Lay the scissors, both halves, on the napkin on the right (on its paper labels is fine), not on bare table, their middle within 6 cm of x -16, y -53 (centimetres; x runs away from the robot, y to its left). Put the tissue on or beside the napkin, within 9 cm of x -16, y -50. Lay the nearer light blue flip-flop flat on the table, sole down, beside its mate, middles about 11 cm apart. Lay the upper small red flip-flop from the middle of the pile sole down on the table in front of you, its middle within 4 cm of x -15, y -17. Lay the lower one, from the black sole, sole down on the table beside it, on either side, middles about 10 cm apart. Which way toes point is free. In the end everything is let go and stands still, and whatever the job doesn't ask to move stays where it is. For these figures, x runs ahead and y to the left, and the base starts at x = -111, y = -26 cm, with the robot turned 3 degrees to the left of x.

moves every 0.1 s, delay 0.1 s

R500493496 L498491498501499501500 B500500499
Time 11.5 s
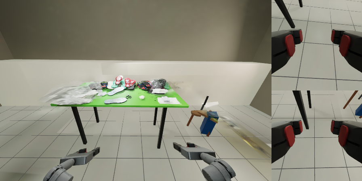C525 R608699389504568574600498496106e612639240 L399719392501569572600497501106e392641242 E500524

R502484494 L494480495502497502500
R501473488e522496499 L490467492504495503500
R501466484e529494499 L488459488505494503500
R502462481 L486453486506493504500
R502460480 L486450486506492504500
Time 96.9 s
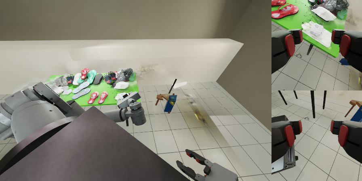C543 R597724289453561564581501559106e639607171 L475669402478565573585477547106e441631317 E536543

B495479492
B495480492
B495480492
B496480492
B496480493
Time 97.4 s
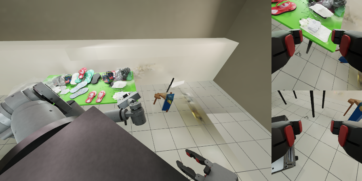C544 R596726292452561563581501559106e640609174 L473671404477565573585477547106e440633318 E536543

B496480493
B495479492
B495479492
B495479492
B495479492
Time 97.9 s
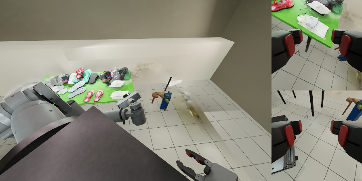C543 R602725292452561563581501559106e645608175 L479669405477565573585477547106e446631319 E536543

B495480493
B495480493
B495480493
B495480493
B497484494
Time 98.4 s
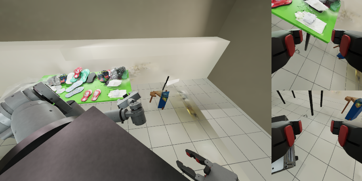C542 R598723294452561563581501559106e641606178 L475668407477565573585477547106e441630322 E536543

B498489496
B499494497
hold
hold
hold
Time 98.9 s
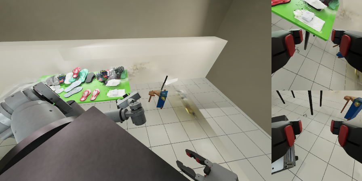C543 R596721294452561563580501560106e641604177 L472666405476565573585477548106e439628319 E536543

hold
L497504497
L493508494501501501500
L491509493
L491509493501501502500
L494506495e495505488
L494506495e494505486
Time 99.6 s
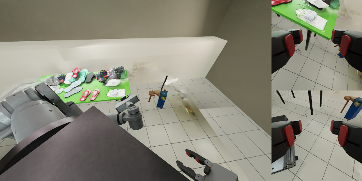C543 R596721294452561563580501560106e641604177 L468670402476563574586478547106e435630316 E536543

L492508494501500501500
L491509493
L492509492500501501500
L491509492500501502500
L491510492501501502500e489505484
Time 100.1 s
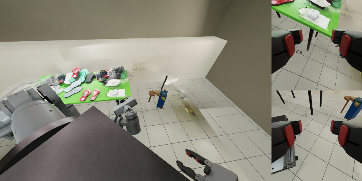C543 R596721294452561563580501560106e641604177 L464675398475562575587480546106e430633310 E536543

L491510493e488505482
L492507495501501501500
L493507495
R500501500 L492509494501501502500
L491511493
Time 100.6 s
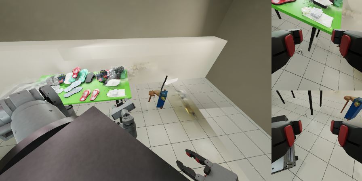C543 R596721294452561563580501560106e641604177 L460678396475561576588481544106e425634304 E536543

R500501500 L492510494501501502500e490503483
L492510494e490503481
L491510493500501501500
R500501500 L491510494501501502500
L492509495
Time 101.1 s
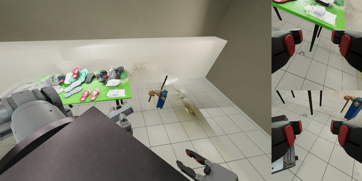C543 R596722294452561563580501560106e640605178 L455684392474558577589483543106e419635298 E536543

R500505500501499500500 L493510496501501501500e491501487
R500508501 L493511496500501501500e490500485
R500509502 L492512496500501502500
R499509501 L492512496501501502500
R499508501501500501500 L492512496
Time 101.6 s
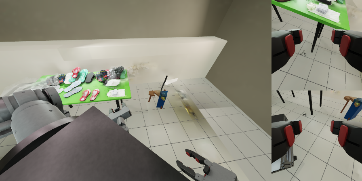C543 R597725295451561563579500561106e638607180 L452689390474557578590485541106e415635294 E536543

R500509500 L492512496501501501500
R499509501 L492512497501501502500
R499507501 L493511497e493499490
R499508501 L494511498501501501500e494499490
R500509501501501501500 L493512498501501502500
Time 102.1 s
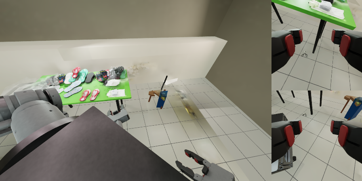C543 R597730295451560564580500561106e633611184 L448696389474555579591487539106e410635291 E536543

R500509501 L493513499
R499509500 L494513500501501501500
R499509501 L493513499
R499509502 L493513499500501502500
R498510501 L493513499501501502500
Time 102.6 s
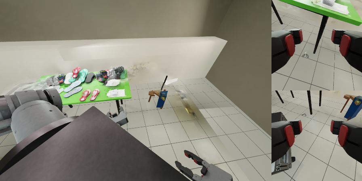C543 R598734296451559564580501560106e627616188 L445702388474553580592489538106e407635290 E536543

R498508501 L494511499
R498508501 L494511499500501501500
R499509501501500501500e479518512 L494512500500501502500
R499509502e483515508 L494513500501501502500
R498510501 L494515500
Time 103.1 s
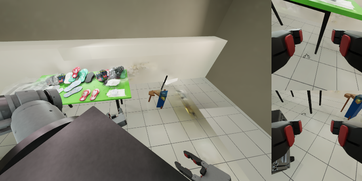C543 R598738296451558565580500560106e619621193 L442707388474552581593491536106e405636290 E536543

R499510501 L493513500501501501500
R501511501501500501500 L493514499501501502500
R501511500 L493514499e496507499
R501510500 L494513500501501501500
R501509501 L495511500501501502500
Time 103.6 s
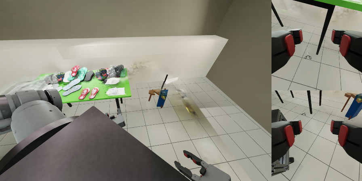C543 R598741291451558566581501559106e617626189 L439711384474550583594492534106e403639287 E536543

R501510501 L494514499
R501510501501501501500 L493513500501501501500
R501512501 L494514500
R501510501e504507501 L494513500501501502500
R501511501e506510501 L494515499
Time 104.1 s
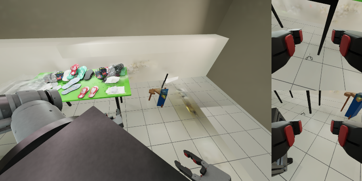C543 R598740296452557566581501558106e617625193 L437712389475548584595494532106e401638291 E536543

R501510501 L494513499501501502500
R502511500501500500500 L494513500
R501509501 L494511500500501501500
R501511501 L494514500500501501500
R501510501 L495514500501501502500
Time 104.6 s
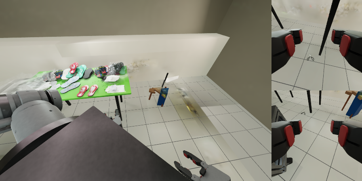C543 R599740295451556566581501559106e620625192 L435713387474547585595496531106e401637289 E536543

R501511501501500501500 L494515500
R501510500 L494513500501501501500
R501511501 L494515500501501501500
R501511501e503504505 L494514500501501502500e499506502
R501509501501500500500e504508505 L495512500
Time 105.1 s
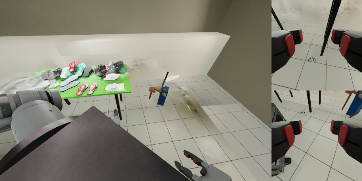C543 R598740294450556567581502559106e619625192 L431715387474544586596499529106e398638290 E536543

R505510502 L495513501501501501500
R502510502501501501500 L496513501501501502500
R501511501 L496515501
R501511501 L495515501500501501500
R501510501 L495514502501501501500
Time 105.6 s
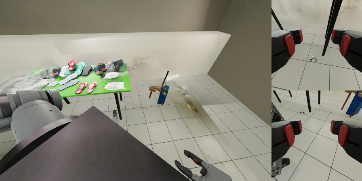C543 R599738296451555568582502558106e621623195 L429715390475542587596501527106e398635293 E536543

R501511501501500500500 L495515502501501502500
R501510501 L495513501
R501511501 L496513501501501501500
R501510501501500501500 L497512502
R501511502 L497514502
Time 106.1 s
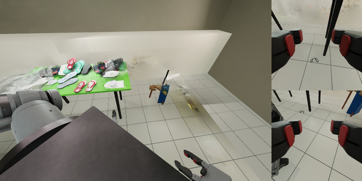C544 R601745297451554569582501557106e622630195 L428723391475541588597503526106e398643294 E536543

R501511501e498508508 L496516502e500507503
R501510501e499513507 L496514502
R504509503502501500500 L496515502
R501511501 L497515502
R500511501 L497514503
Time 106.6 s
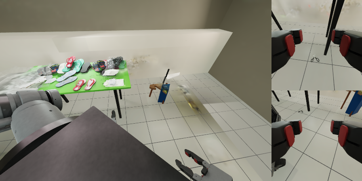C544 R600740295452553570582500557106e621626194 L423722387474541588596503527106e395639291 E536543

R500510502 L497513503
R501509502501500501500 L497512502
R501511501e498518503 L497514503
R501511501e496511505 L497515503e501509503
R501510502 L497515503
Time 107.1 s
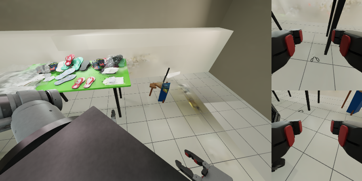C543 R599736293452553570583501556106e619622195 L422718389475541588597503526106e393634292 E536543

R501509503501500501500 L498515503
R501511501 L498515504
R501511501 L497515503
R500510501501500501500e497518502 L498512503e496514502
R500511502e495514503 L498514503
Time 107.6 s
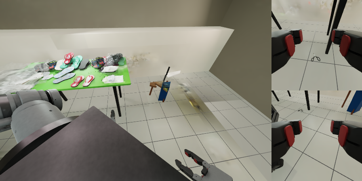C543 R601735297451552570583501556106e621622198 L423719394475541588597503526106e395634295 E536543

R501510502 L498514504
R500510501 L499515503
R501511501502500501500 L499516503
R501510502 L498514504
R501512502 L498515504
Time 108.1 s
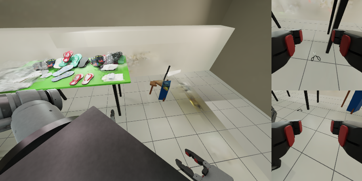C543 R600738300451550571582501557106e620626202 L421725398475541588596503526106e394639299 E536543

R501511501 L498515504
R501509501 L499512504
R500510502e496517500 L499514503
R500510502 L499514503
R500511501501500501500 L498515504
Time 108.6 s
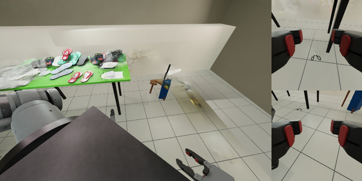C543 R601733300451550572583501556106e620623201 L420722398475541588597503526106e394635299 E536544

R500510501 L498513504
R501512501 L498515504
R501511502501501500500 L499515504
R500510502 L499514504
R500510501 L499514504
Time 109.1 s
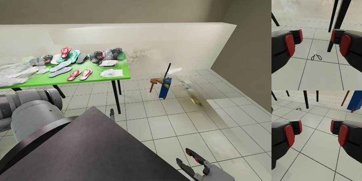C543 R600734297453549573584501554106e617624198 L418723399476541588597503525106e391636299 E536544

R500509501 L498513504
R500511501501500501500e498519500 L498515503
R501510502e498521499 L499514504
R501511502 L499515504
R500511501 L498515504
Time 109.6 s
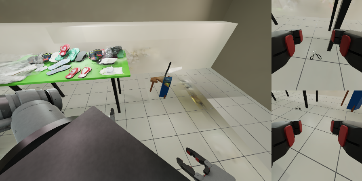C543 R602730301451548573584501555106e619622202 L418722402475541588597503526106e393634301 E536544

R500510501502500501500 L498514504
R500512502 L498515504
R500510501 L499513503
R501509501 L498512503
R500510502 L498515504
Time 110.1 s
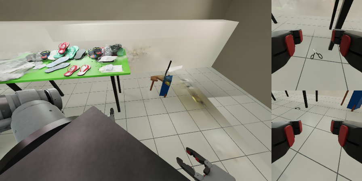C543 R600729296451547574584501555106e618623197 L416723399475541588597503526106e392634298 E536544

R500510502 L499515504
R500512501 L498516504
R500511501501500501500e499519500 L499514504e496516504
R501511501 L499515504
R501511501 L498515504
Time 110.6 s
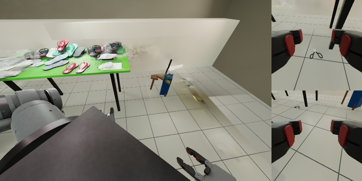C543 R603730300451547574584501554106e620624201 L417725405475541588596503526106e394634303 E536544

R500509502502500501500e501515500 L499512504e496514502
R500510502 L499514503
R500510501 L498514503
R500510501 L498514504
R501512501 L498515504
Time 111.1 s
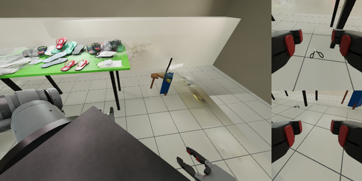C543 R599732300451546575584501554106e616627201 L414728408475541588597503526106e391637305 E536544

R500510502e501516500 L499514504e497515502
R500511501 L498516504
R500510501501500501500 L499514504
R500509501e502516500 L498511504e495515503
R501511502 L498514503
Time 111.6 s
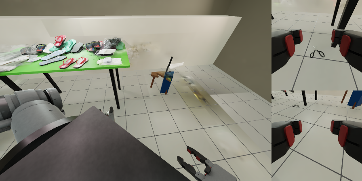C543 R604732300451544575584501555106e622628200 L417730407475541588596503526106e396638303 E536544

R501511502 L498515504
R500510501 L499514504
R500512501501500501500 L499515504
R500510501e500517499 L498514504e497515502
R500512501 L498516503
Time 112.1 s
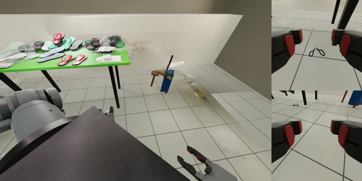C543 R601728301451544575584501554106e618624201 L413727411475541588597503526106e392635307 E536544

R501511501501500500500 L498515504
R500508502 L499512504
R501511501 L499514504
R500510501501500501500 L499513504
R499511501 L498515503
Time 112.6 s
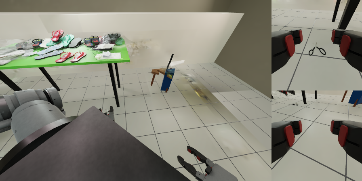C543 R602726301451543576584501554106e618623201 L413727412475541588596503526106e393634307 E536544

R500509501 L498513503e502509502
R500507502 L499511504e497512502
R500508501501500500500 L499511503
R500507501e500512499 L499509503e497511502
R501508501 L499510502
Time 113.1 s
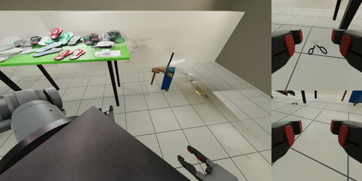C543 R605722302451542576584501554106e622622202 L413726413474541588596503527106e395632307 E536544

R500505501 L500508502e501506501
R500506501501500501500 L499508502
R500503501 L500504502
R500504501 L499505501
R500503501 L499505501
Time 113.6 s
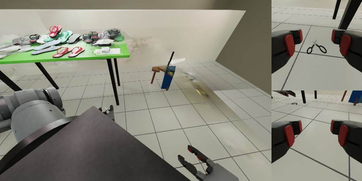C542 R604721303450542576584501555106e621621203 L412725415474541588596503527106e394631308 E536544

R500503501 L500505501
R500503501 L500504502
R500503501 L500504501e499504500
R500504501 L500506500
R500502500 L499504501
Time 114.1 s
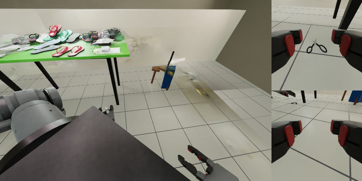C543 R602724302451541577584501554106e619625202 L411728416475541588597503526106e392635309 E536544

R500502500 L499504501
R500503501 L500504501
R500503501 L500504501
R499504501 L500505501
R499503501 L500504502
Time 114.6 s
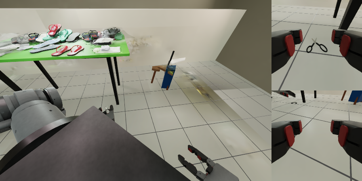C543 R600721301451541577585501553106e616622200 L408726415475541588597503526106e390632308 E536544

R500503501501500500500 L499504501
L500502501
hold
hold
hold
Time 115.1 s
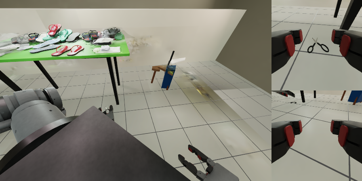C543 R600721301452541577585500553106e616622200 L408727415475541588597503526106e390632309 E536544

hold
R500500500500500500500
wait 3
R500506500
R500512500
R500514500e501516500 Le487512499
R500513500 L499502500
R499511500
R500509500 L501497500
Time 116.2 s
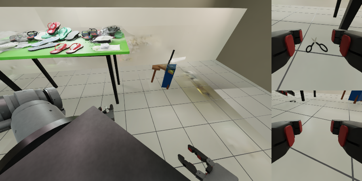C543 R601724303453541578586500551106e615624200 L411726419477541588597502525106e389633313 E536544

R501509500 L500497500
R500508500 L500496500
R500508501 L499497500
R500507500 L500496500
R500506500 L500497500
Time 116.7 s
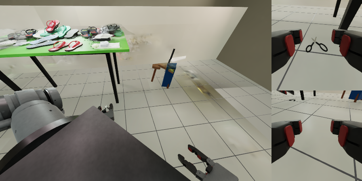C542 R605721304452541577585500552106e620621202 L414719418476541588597502525106e390629311 E536544

R500505500 L500497499
R500505500 L500497500
R501506500
R500505500 L500498500
R500504500 L500498500
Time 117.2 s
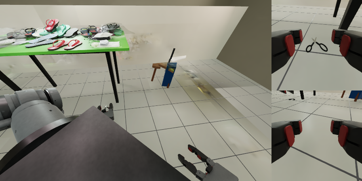C543 R604722303453542578585500552106e618622201 L413717418476541588597502525106e387629311 E536544

R500504500
R500505500
R500505500
R501505500 L501498500
R501505500 L501498500
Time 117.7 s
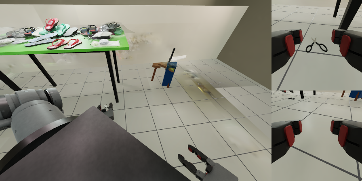C543 R604723303453541578585500552106e618622201 L413715418476541588597502525106e386629311 E536544

R500505500
R500504500
R500503500 L500498500
hold
hold
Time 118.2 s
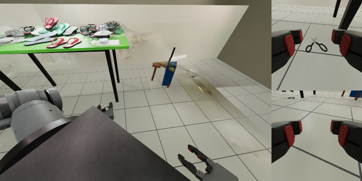C543 R605722306452542577585500553106e621622204 L413714419475541588596502526106e386629311 E536544

hold
hold
hold
R500501500502500501500 L500506499501501501500
R500500500 L500511499
L500508499
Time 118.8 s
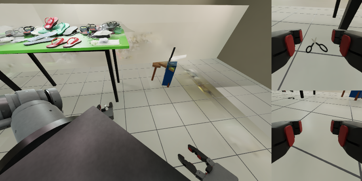C543 R604723306452541577585500553106e620622204 L411715418475540588596504526106e386629311 E536544

L501503499
hold
hold
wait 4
L501506500
L501510499501501500500
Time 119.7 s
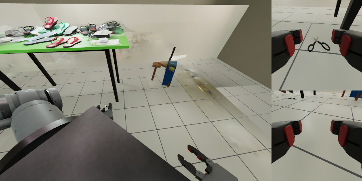C543 R604722306452541577585500553106e620622204 L411717418475539588597504526106e388629311 E536544

L502511499
L502511499
L502506500
L502506499
L501507499
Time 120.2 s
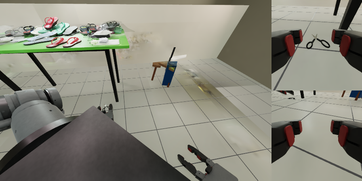C543 R604722306452541577585500553106e620622204 L412721417475539589597504525106e391631310 E536544

L502508499
L502507500
L501506500501501500500
L501506500
L501506499
